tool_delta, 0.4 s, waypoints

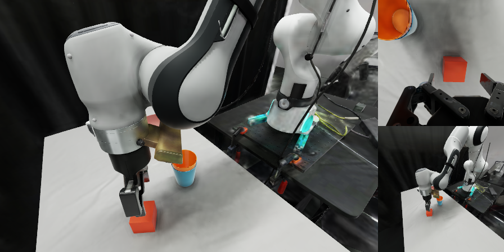R -118 358 229, 2 100 -6, 12 -7 -99, 87. Camera 459, -2 57 82, 100 3 0

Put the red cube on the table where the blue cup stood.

R489504500508499503500
